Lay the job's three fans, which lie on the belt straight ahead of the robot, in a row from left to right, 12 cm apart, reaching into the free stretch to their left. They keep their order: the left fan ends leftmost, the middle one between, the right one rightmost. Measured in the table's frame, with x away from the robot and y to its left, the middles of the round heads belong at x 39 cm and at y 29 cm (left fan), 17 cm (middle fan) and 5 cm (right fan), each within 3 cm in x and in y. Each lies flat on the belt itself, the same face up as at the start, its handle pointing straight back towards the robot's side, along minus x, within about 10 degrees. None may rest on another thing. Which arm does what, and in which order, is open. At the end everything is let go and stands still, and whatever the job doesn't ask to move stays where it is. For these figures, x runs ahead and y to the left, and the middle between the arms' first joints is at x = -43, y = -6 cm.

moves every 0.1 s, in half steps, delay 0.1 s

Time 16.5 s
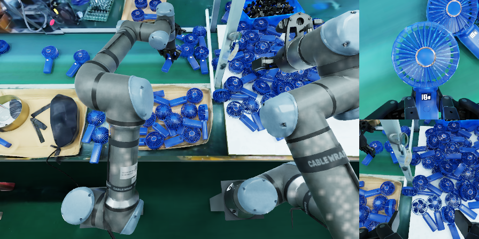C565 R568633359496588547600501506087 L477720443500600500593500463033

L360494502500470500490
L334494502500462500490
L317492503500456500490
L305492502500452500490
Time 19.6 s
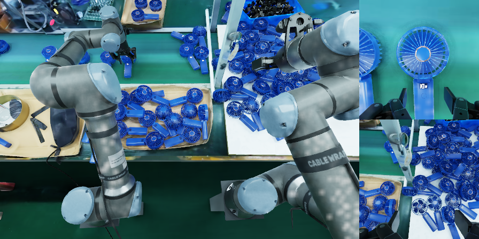C565 R568633359496588547600501506087 L420720444500600500600500504064

L683448505503484501500
L705474504503478501500
L719490503503474501500
L725504502503470501500
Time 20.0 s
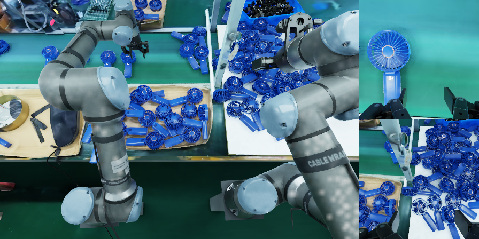C565 R568633359496588547600501506087 L442714444500600501599500511064

L727510503503468501500
L727510503503466501500
L727512503503466501500
L727512501503468501500
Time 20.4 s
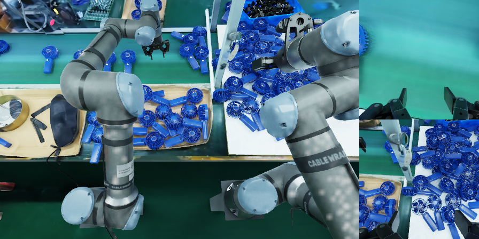C565 R568633359496588547600501506087 L470715445499600502597500524064

L725512502502470499500
L708512500502476499500
L690510501500480500500
L655508499500486500500
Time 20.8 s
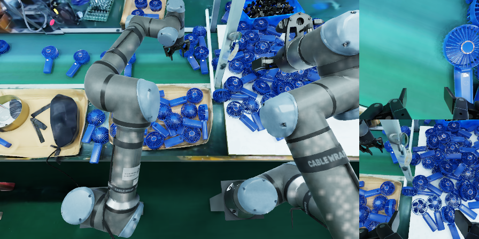C565 R568633359496588547600501506087 L496716445499600502593500536064

L625506500500492500500
L583504498
L552502499
L529502498
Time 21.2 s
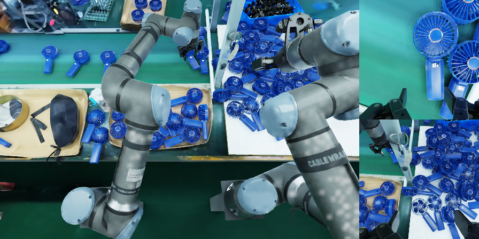C565 R568633359496588547600501506087 L509717445499600502592500539064

L515502499
L509502500
L504500500
hold
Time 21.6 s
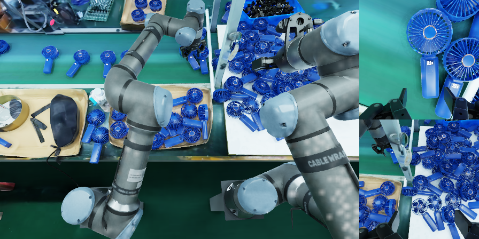C565 R568633359496588547600501506087 L511717445499600502592500539064

hold
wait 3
L498512505501498502500
L500524512504498503500
L500532516505496502500
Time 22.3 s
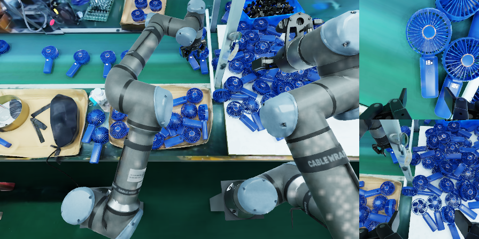C565 R568633359496588547600501506087 L511718446499600502592500539064

L502536520506496503500
L501542515
L500550509
L500552504
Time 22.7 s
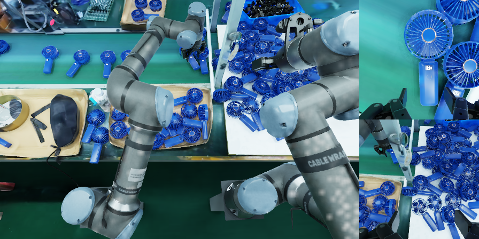C565 R568633359496588547600501506087 L511722448498600505591500541064

L499554503
L500550500
L500546500
L496540497
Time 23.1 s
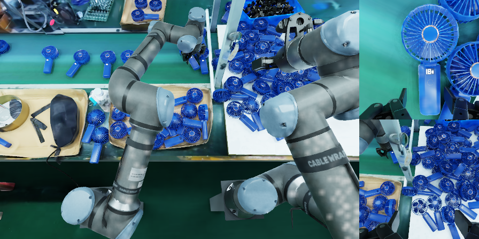C565 R568633359496588547600501506087 L511728448497600505591500541064

L494534497
L494524497500500500460
L495514498500500500460
L496508500500500500460
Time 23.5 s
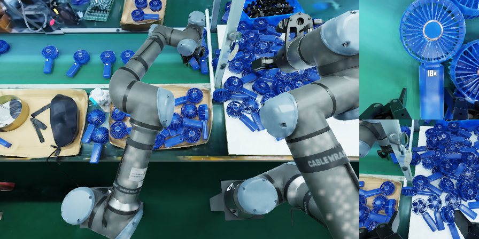C565 R568633359496588547600501506087 L511732448497600505591501541064

L496502500
L496500500500500500460
L496500500500500500461
L498500501500500500468
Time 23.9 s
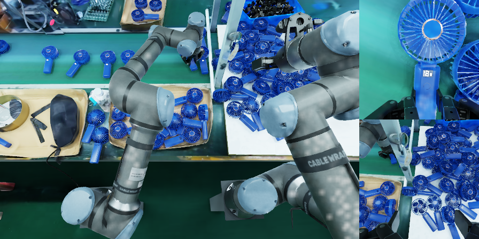C565 R568633359496588547600501506087 L511733448497600505591501541033

L498498501500500500468
L498484501500500500468
L500470500
L497446499
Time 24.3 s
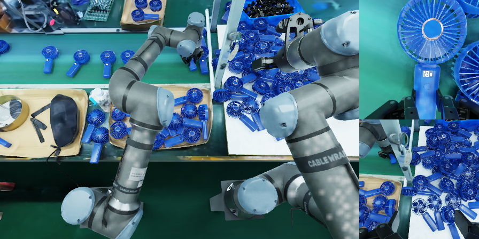C565 R568633359496588547600501506087 L510733447497600505591501541033

L496424500
L488422500
L480424497
L483442498
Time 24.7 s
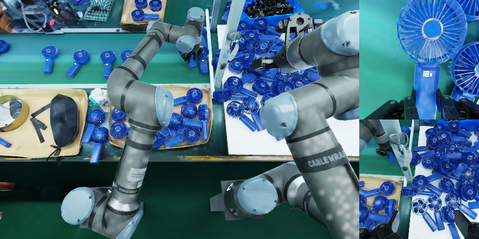C565 R568633359496588547600501506087 L509724447497600505591501541033

L488460500
L493478499
L497488499
L500494500
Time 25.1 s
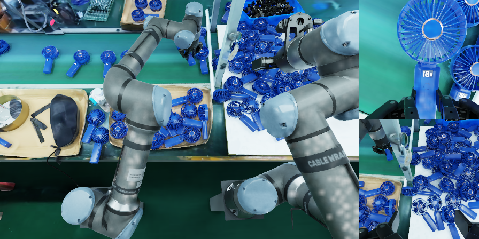C565 R568633359496588547600501506087 L507720447497600505591501541033

L502496499
hold
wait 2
L477500495500502500490
L452500492500506500490
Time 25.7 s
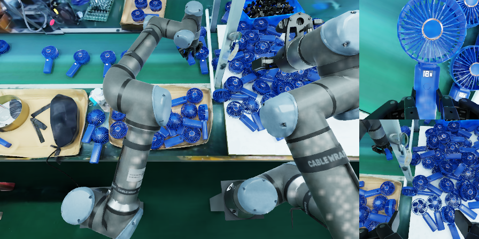C565 R568633359496588547600501506087 L507719447497600505591501541033

L410498486500512500490
L376498482502516499490
L338498475500524500490
L312498469500530500490
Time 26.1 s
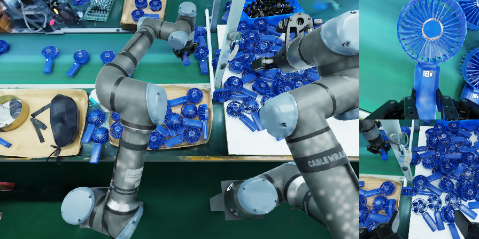C565 R568633359496588547600501506087 L496719445497600505593501536033

L294498465500534500490
L283498462500536500490
L286508463499532498490
L288516463499528498490
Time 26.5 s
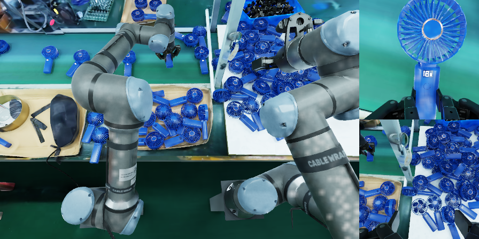C565 R568633359496588547600501506087 L474719442498600505597501524033

L328546469500520500490
L368574476502512499490
L416580484502506499490
L451578490
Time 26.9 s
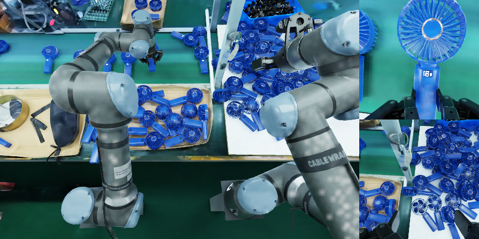C565 R568633359496588547600501506087 L451725438499600506599500514033

L475558496
L486544496
L493530499498500501531
L496520500498500501531
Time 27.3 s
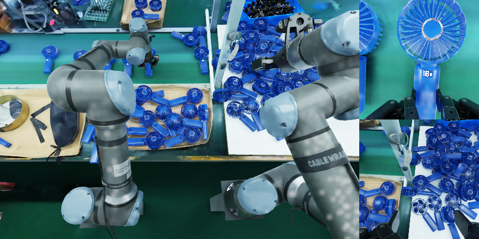C565 R568633359496588547600501506087 L448730437499600506599500514033

L497514499498500501531
L497510499500500500531
L498506501500500500531
L498506501500500500514
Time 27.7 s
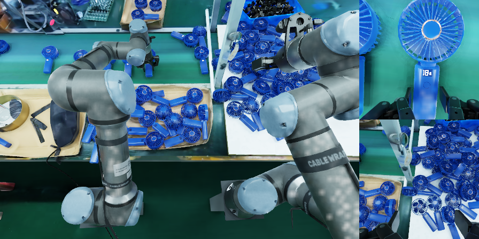C565 R568633359496588547600501506087 L448731437499600506599500514063

L497506499
L499504498
hold
hold
